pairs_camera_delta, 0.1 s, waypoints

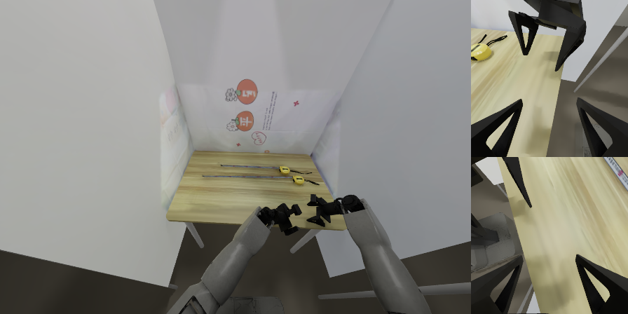R 399 299 753, -54 44 72, 38 -64 67, 89. L 297 324 721, 81 30 50, 18 69 -70, 89. Base. Camera 800, 0 -72 -69

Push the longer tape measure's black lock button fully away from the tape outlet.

R: position x=+0 y=-1 z=+0 rotation rx=+0.2 ry=-0.4 rz=-0.1 | L: position x=+0 y=+0 z=+0 rotation rx=+0.5 ry=+0.2 rz=+0.2 grip=-1 | base forward=+15 left=-1 turn_left=+0.0
